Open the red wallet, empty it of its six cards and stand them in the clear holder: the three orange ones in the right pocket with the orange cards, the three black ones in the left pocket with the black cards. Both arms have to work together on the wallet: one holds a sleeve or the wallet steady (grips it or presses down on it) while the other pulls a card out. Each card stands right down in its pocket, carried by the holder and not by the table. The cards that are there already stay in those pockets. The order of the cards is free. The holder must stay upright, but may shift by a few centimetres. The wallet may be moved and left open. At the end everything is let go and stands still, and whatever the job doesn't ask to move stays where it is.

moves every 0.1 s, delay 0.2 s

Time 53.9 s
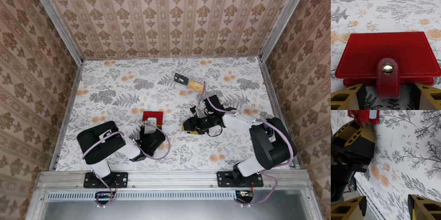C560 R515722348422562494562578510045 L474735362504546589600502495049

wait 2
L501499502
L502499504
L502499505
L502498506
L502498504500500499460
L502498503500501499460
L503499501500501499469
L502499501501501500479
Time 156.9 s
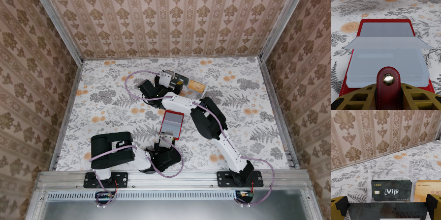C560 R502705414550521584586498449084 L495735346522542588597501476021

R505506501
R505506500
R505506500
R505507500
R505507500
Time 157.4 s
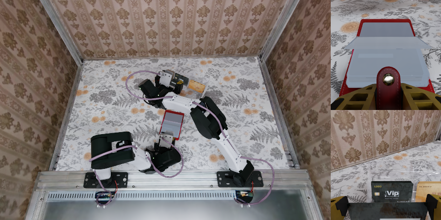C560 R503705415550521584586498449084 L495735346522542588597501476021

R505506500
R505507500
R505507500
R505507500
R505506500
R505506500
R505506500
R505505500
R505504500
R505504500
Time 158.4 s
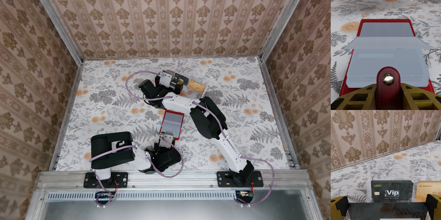C560 R503706415550520584586498449084 L495735346522542588597501476021

R505504500
R504503500
R503502500
R502502499
R503502500
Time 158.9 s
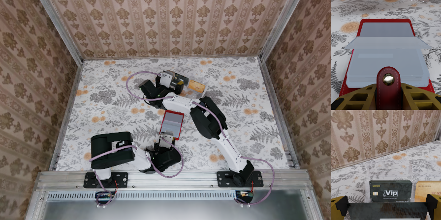C560 R503706415551520584586498449084 L495735346522542588597501476021

R503502500
R502502500
R502503499
R502502499
R503502500
R502502500
R502502500
R509498509
R516493518
R522489527
R522486530500499501500
R513487522500497502500
R506487518500495502500
R502486516500495503500
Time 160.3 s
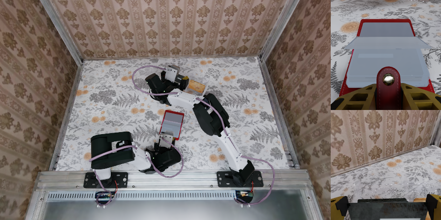C560 R512705423555519581583495445084 L495735346522542588597501476021

R501484515501495503500
R501483514501495504500
R500483512502496504500
R499487510503496505500
R495490508503496505500
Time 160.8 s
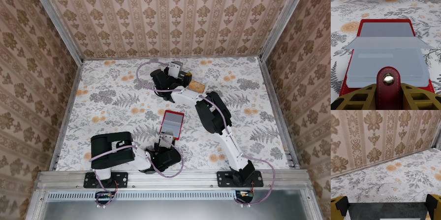C560 R515705427554520582584492446084 L495735346522542588597501476021

R494492507503496505500
R495496507503496505500
R496499507502497505500
R497503507502497504500
R497503506501497503500
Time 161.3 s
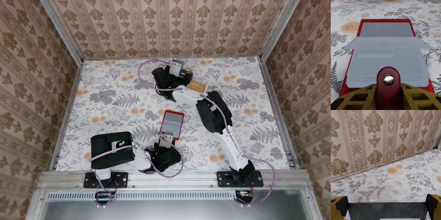C560 R516704429553519582584494447084 L495735346522542588597501476021

R496503505501497503500
R496504504500497503500
R495504503500497503500
R496504503500497503500
R496503503500497502500
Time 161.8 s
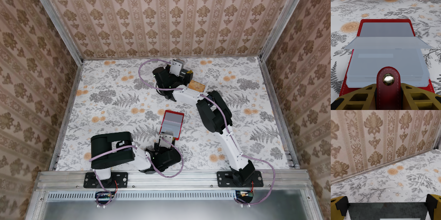C560 R516703430553519582584495446084 L495735346522542588597501476021

R496503503500497503500
R496503503500497503500
R496503503500497503500
R496503503500497503500
R496503503500497503500
R496503503500497502500
R497502502
R499502502
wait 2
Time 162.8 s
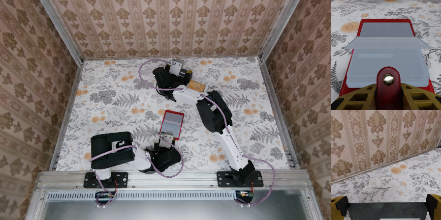C560 R515704431551520584586497449084 L495735346522542588597501476021

hold
hold
hold
hold
hold
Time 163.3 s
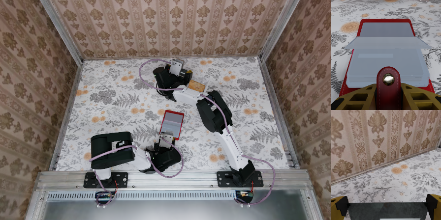C560 R515704431551520584586498449084 L495735346522542588597501476021

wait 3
R500505499
R499510499
R499514498
R498515498
R498514498
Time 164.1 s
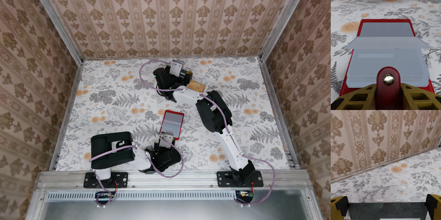C560 R515706431551520584586497449084 L495735346522542588597501476021

R497511498
R497508498
R497511498
R497514497
R498514497
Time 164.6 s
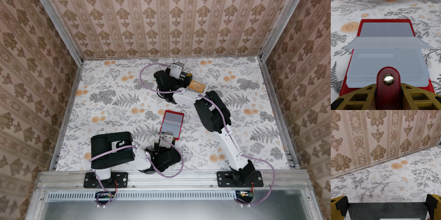C560 R516710431551520584586497449084 L495735346522542588597501476021

R498510496
R497506497
R497505497
R498503497
R499502497
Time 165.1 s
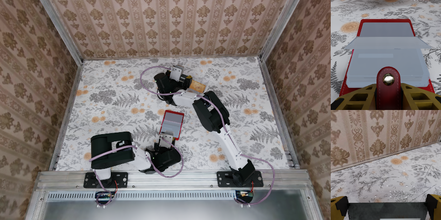C560 R516715430551520584586495449084 L495735346522542588597501476021

R499499498
R498499498
R498499498
R498499498
R499499498
R498499498
R499499498
R499499498
R499498498
R499498498
R499499498
R499499498502501501514
R499499498502501501511
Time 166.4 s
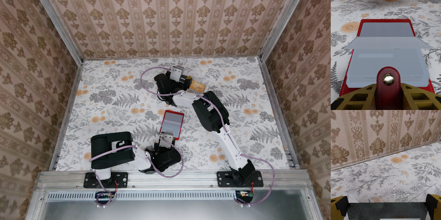C560 R516716430551520584586495449084 L495735346522542588597501476021

R499499498501501501507
R499499498
R499499498
R499499498
R499499498
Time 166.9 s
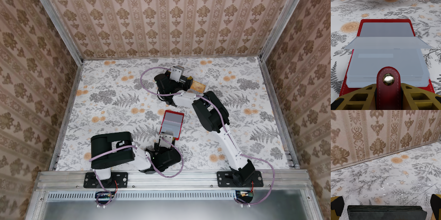C560 R516716430550520584586496449093 L495735346522542588597501476021

R499499498
R499499498
R499499498
R496496493
R492493488
R489490483
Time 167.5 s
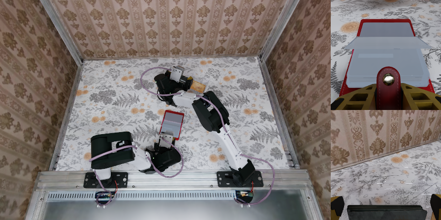C560 R516716430551520584586497449093 L495735346522542588597501476021

R488486481
R488479477
R489471474
R489463472503502501500
R488455470504502502500
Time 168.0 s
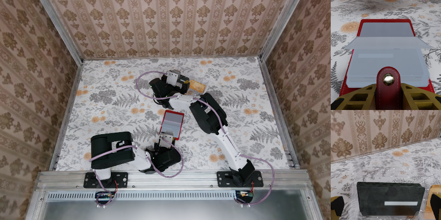C560 R511718424550521584586494450093 L495735346522542588597501476021

R494454479505502503500
R499457489505502504500
R504461497505502504500
R505464500505502504500
R505464501506502504500
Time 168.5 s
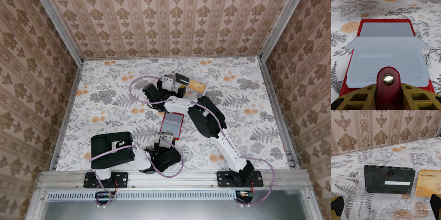C560 R506716416550522584587491451093 L495735346522542588597501476021

R504463501506502504500
R504463501506502504500
R504463501506502504500
R504463501506502504500
R504463501506502504500
R504466501505502504500
R503475501504501503500
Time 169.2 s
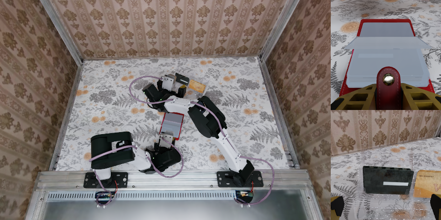C560 R506714415551521584586492450093 L495735346522542588597501476021

R501487501
R500498501
hold
hold
R500501492495495505493
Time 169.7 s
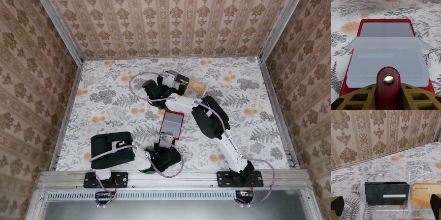C560 R507707415551519584586497449093 L495735346522542588597501476021

R500502484491490509493
R500503476488486513486
R498504473486484516486
R493509472484482517486
R490516471482480516486
R489520469481479516489
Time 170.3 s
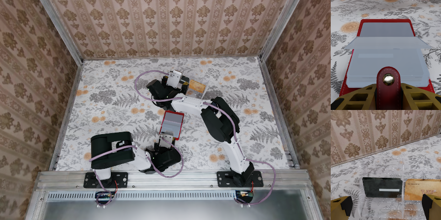C560 R509703409540531586590504456073 L495735346522542588597501476021

R488521468481479516495
R488519468481479516500
R488517468481479517500
R489516467481480517500
R490516467481480517500
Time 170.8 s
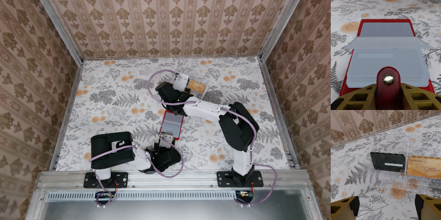C560 R509703399515551585595515474060 L495735346522542588597501476021

R491516467481480517500
R493517467481480517500
R491516466481479517500
R490515465482479517500
R489517464482479517500
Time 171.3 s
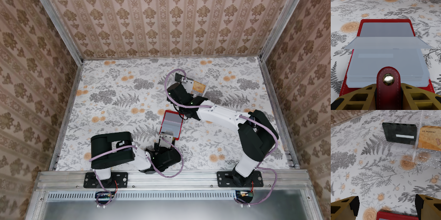C560 R508703388487565575594531489060 L495735346522542588597501476021

R489520464482479517500
R488522464482478516500
R487521464483478517500
R486518464485478518500
R486515465486477519500
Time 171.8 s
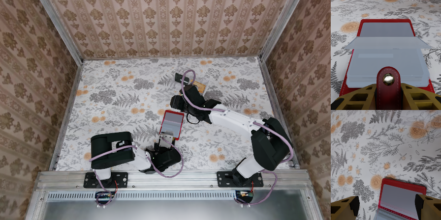C560 R509708377463573557589546497060 L495735346522542588597501476021

R485511466487477520500
R484508467488477521500
R484507466489477521500
R484505465489477522500
R485504465489477522500
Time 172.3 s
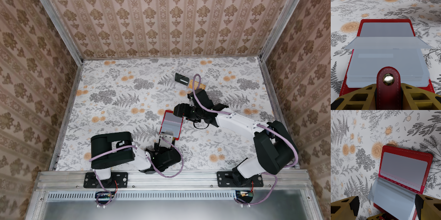C560 R510715366443575535580560501060 L495735346522542588597501476021

R487503465489477523500
R488503464489476523500
R489505463489476523500
R486510470492481518500
R483515477494485513500
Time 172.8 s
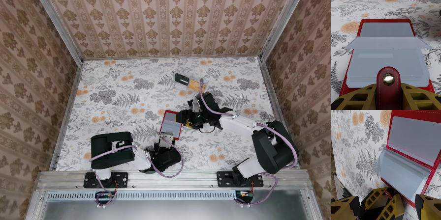C560 R509718356425565513566575504060 L495735346522542588597501476021

R483515484497489510500
R484513488498491508500
R485512487498492508500
R488510487497493507500
R489510486496494506500
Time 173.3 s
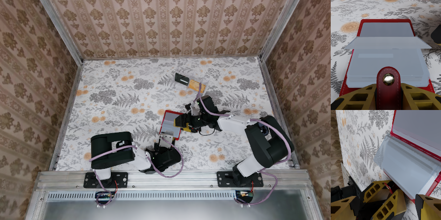C560 R506722353419559504559580506060 L495735346522542588597501476021

R489511486496494506500
R489513486496494505500
R490515486495494504500
R492513487495494504500
R493510488496495504500
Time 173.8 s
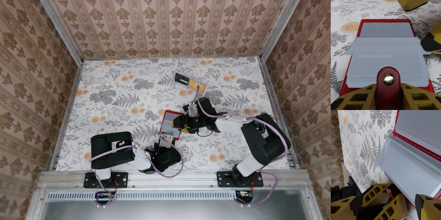C560 R504724353418557504557582508060 L495735346522542588597501476021

R494508488496495504500
R495508487496495504500
R496509487496495504500
R496509487496495504500
R496509487496494503500
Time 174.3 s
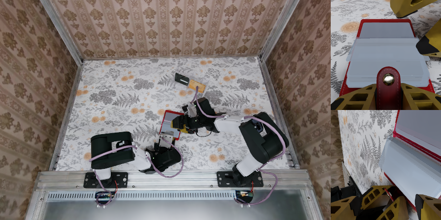C560 R503724353418557504557582508060 L495735346522542588597501476021

R496508487496494503500
R496508487495494503500
R496508487495494503500
R496508487495494503500
R496508487495494503500
R496508487496494503500
R496506488496495503500
R496502490498495504500
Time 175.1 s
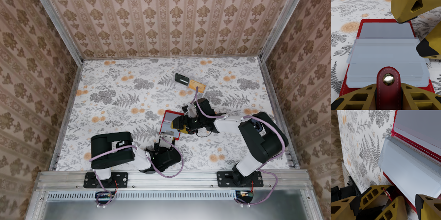C560 R503726352418557503557582507060 L495735346522542588597501476021

R496500492499496504500
R497501492499496503500
R497501492499497503500
R498501492498497503500
R498501492498497503500
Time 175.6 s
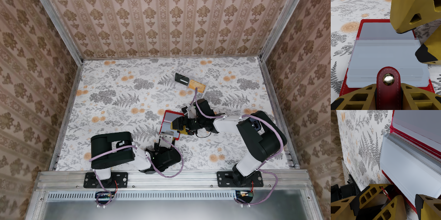C560 R502726351417556501556582507060 L495735346522542588597501476021

R498501493498497503500
R498501493498497503500
R498501493498497503500
R498501493498497503500
R498501493498497503500
R498501494498497502500
R498500496
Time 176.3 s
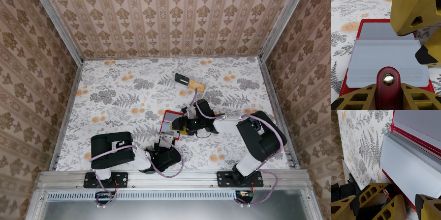C560 R502726351417555500555583507060 L495735346522542588597501476021

R499500497
R500501498
hold
hold
R503499499
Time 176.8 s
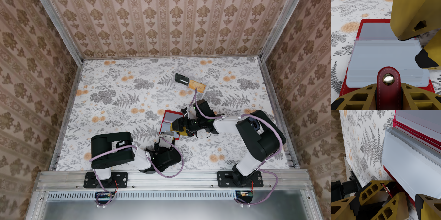C560 R502726350416554498554584507060 L495735346522542588597501476021

R507497500
R511496500
R514494500
R516493501
R517491501
R516489501
R515488501
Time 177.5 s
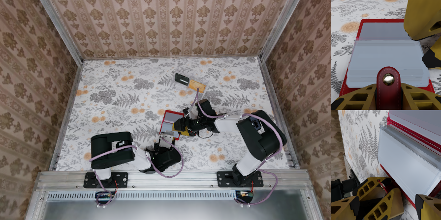C560 R505727350416554497554584505060 L495735346522542588597501476021

R512489500
R507492501
R502495502
R501495502
R500497504
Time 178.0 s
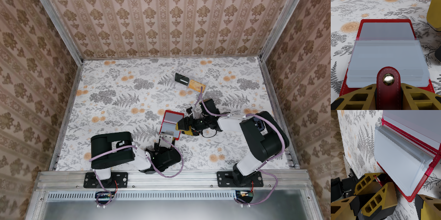C560 R509726350416554497554584505060 L495735346522542588597501476021

R499500505
R499500505
R499499505
R499497505503500501500
R499496505503500501500
R500497505
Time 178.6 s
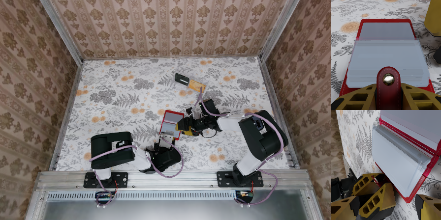C560 R508727350416555496554584505060 L495735346522542588597501476021

R501497505
R501497504
R501497504
R501498504
R501497504
R501497504
R501498504
R501497504
R500497503
R500497503
R499499504
R498502505
R496504506
R495505505
R494502504
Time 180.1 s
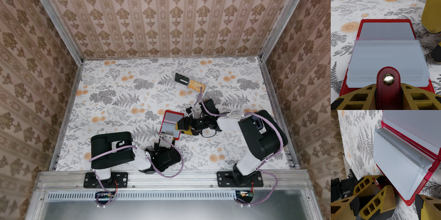C560 R508728351416554497554584506060 L495735346522542588597501476021

R494499504
R494497505
R495498506
R494497506
R494495507
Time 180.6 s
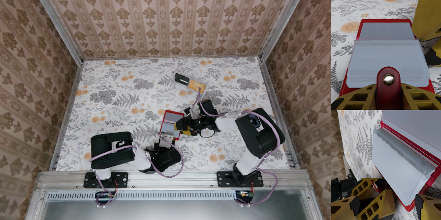C560 R506729351416553496553584507060 L495735346522542588597501476021

R494493508
R494492510502502499500
R493489511503502499500
R492487512503502499500
R493486511503502499500
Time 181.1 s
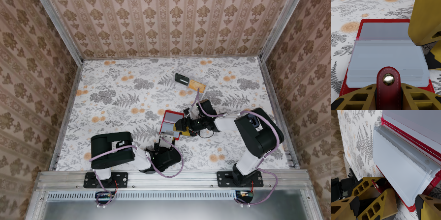C560 R505729350416553495553585506060 L495735346522542588597501476021

R493484511503502499500
R493484511503502500500
R493485511504501500500
R494485511505501501500
R494485511505501501500
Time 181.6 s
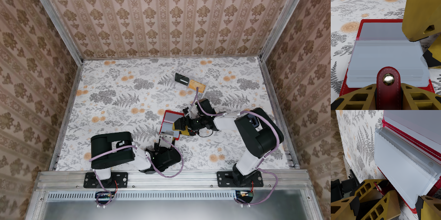C560 R505728351416555495554584504060 L495735346522542588597501476021

R494485511505501501500
R494485511505501501500
R494485511505501501500
R494485511505501501500
R494485511505501501500
R494485510506501501500
R494486509506500502500
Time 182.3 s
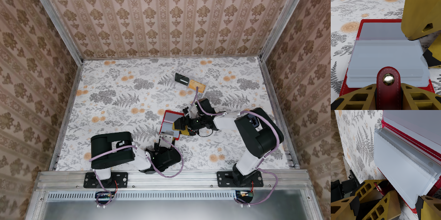C560 R505728351417555495555583502060 L495735346522542588597501476021

R494486509507500503500
R494486509507500504500
R494486508507499504500
R494486508507499504500
R494486508507499504500
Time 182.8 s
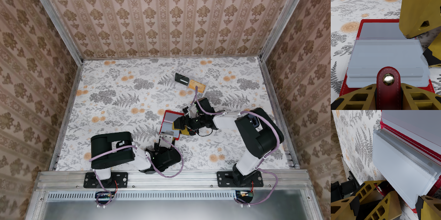C560 R504728351418557495557582501060 L495735346522542588597501476021

R494486508507499504500
R494486508507499504500
R495487508507499504500
R495488508506499504500
R495490507506499503500
R495491505505499503500
R499497500
R505508493497500499500
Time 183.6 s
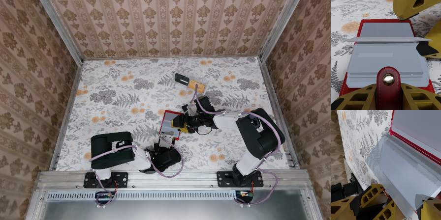C560 R503724354416555499554584507060 L495735346521542588597501476021

R507514491494500497500
R508515490493500497500
R508515490493500497500
R508515490493500497500
R516510485493500497500
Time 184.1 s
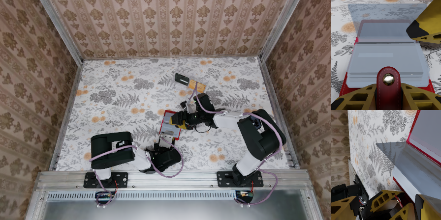C560 R501721356414552501552585512060 L495735346521542588597501476021

R525506481493500496500
R530512477493500496500
R532525473490500495500
R528537472487500494500
R519540475485499493500
R511536479487499494500
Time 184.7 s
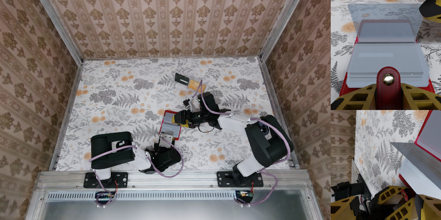C560 R504716355413549504549585517060 L495735346521542588597501476021

R507536482488500494500
R506538484488500494500
R507539484487500494500
R506537484487501494500
R505534485487502494500
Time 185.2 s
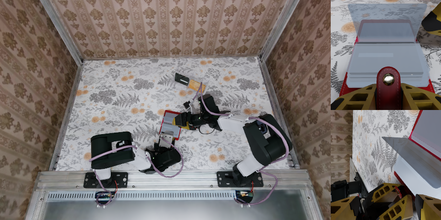C560 R504719354413550503549585517060 L495735346521542588597501476021

R503532485487502494500
R503532487487502493500
R507533488487503493500
R509532489488503493500
R510530491489503493500
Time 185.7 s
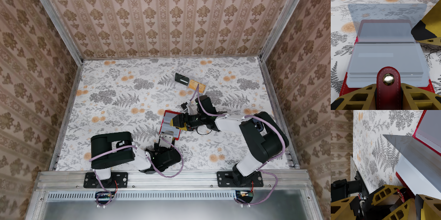C560 R501720353413549501548586517060 L495735346521542588597501476021

R511530490489503492500
R511531489489503492500
R511531489489503492500
R511531490489503492500
R512531490489503492500
R512531490489503492500
R512531490489503492500
R512531490488503492500
R512531490488503492500
R511528490489503493500
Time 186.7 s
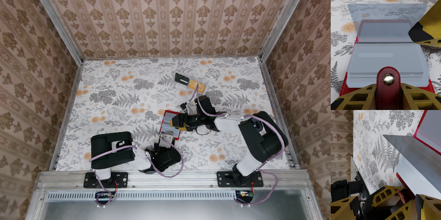C560 R501720354413549501548586516060 L495735346521542588597501476021

R511524490490502494500
R511523490491502494500
R511523490491502494500
R511523490491502494500
R511523490491502494500
R511523490491502494500
R511522490491502494500
R509518491492502495500
R506510494495501497500
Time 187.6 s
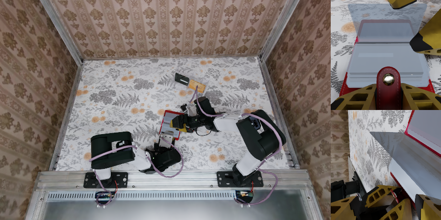C560 R502724353414551499551585513060 L495735346521542588597501476021

R504505497497501498500
R503505497497501498500
R503505497497500498500
R503504497
R503504497
R502503498
